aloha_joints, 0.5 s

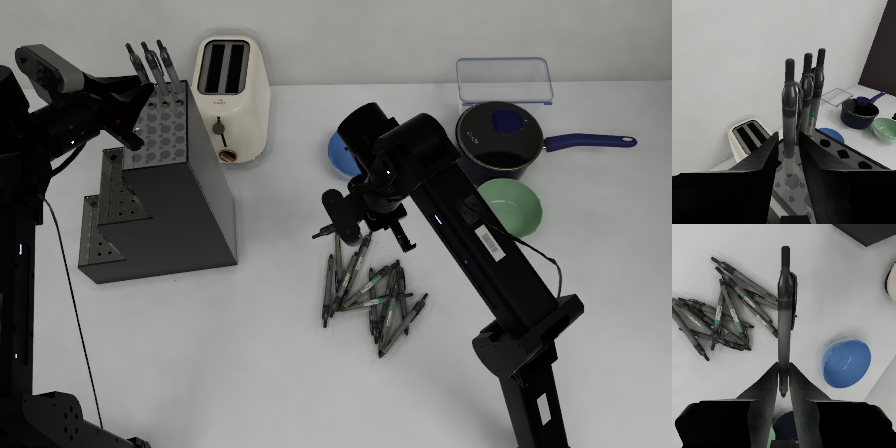R joints 35 125 143 -92 1 -82, 377 -44 181, 18 16 -97, 87 44 23, 10. L joints 11 94 99 -25 48 16, 473 262 365, 75 -61 -25, -63 -78 1, 18. Camera 0 0 902, 44 1 -90, 0 -100 -1
[0.198, 1.639, 1.733, -0.438, 0.846, 0.273, 0.21, 0.611, 2.182, 2.493, -1.607, 0.010, -1.435, 0.11]

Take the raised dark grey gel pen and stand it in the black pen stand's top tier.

[0.261, 1.569, 1.730, -0.537, 0.914, 0.310, 0.29, 0.613, 2.061, 2.409, -1.547, -0.049, -1.171, 0.00]
